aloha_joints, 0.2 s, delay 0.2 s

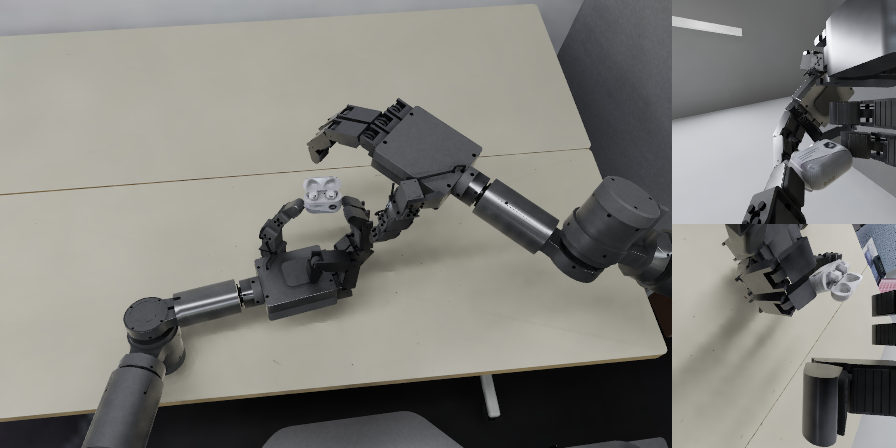R joints -64 74 -152 110 145 26 66, 473 -46 213, 0 41 -91, -97 -24 -11, 119, tips -61 -30 152, -99 -164 147, -75 -185 143, -6 -90 64. L joints -102 -93 -80 59 -92 -69 90, 467 16 186, 56 -7 82, -25 -97 8, 44, tips -57 84 127, -68 144 127, -38 150 126, -11 105 32. Camera 58 47 887, 48 -6 -88, -12 -99 0
[-1.781, -1.626, -1.392, 1.037, -1.598, -1.210, 1.569, 0.34, -0.057, 0.084, 0.127, -0.068, 0.144, 0.127, -0.038, 0.150, 0.126, -0.011, 0.105, 0.032, -1.113, 1.297, -2.652, 1.917, 2.539, 0.448, 1.145, 0.96, -0.061, -0.030, 0.152, -0.099, -0.164, 0.147, -0.075, -0.185, 0.143, -0.006, -0.090, 0.064]

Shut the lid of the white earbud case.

[-1.785, -1.625, -1.395, 1.037, -1.602, -1.213, 1.575, 0.33, -0.057, 0.084, 0.127, -0.069, 0.145, 0.128, -0.037, 0.150, 0.126, -0.011, 0.105, 0.032, -1.179, 1.311, -2.625, 1.927, 2.521, 0.423, 1.100, 1.00, -0.061, -0.030, 0.152, -0.099, -0.164, 0.147, -0.075, -0.185, 0.143, -0.006, -0.090, 0.065]
